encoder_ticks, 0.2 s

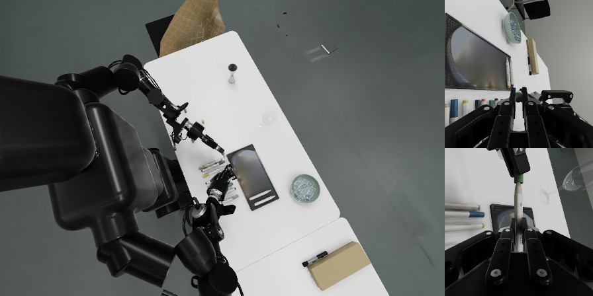R joints 70 -43 -31 113 37 -11 32, 356 -110 123, 62 54 -57, 75 -18 64, 11. L joints -36 24 -10 -93 -127 -10 7, 355 -29 145, 50 -82 -27, -9 -36 93, 11. Camera 266 -243 1012, 11 25 -96, 91 -41 0
2845,1559,1694,3334,2469,1928,2417,11,1640,2325,1937,993,598,1934,2129,11

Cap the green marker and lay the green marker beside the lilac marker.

2845,1559,1694,3334,2469,1928,2417,5,1638,2296,1940,1013,602,1927,2124,0
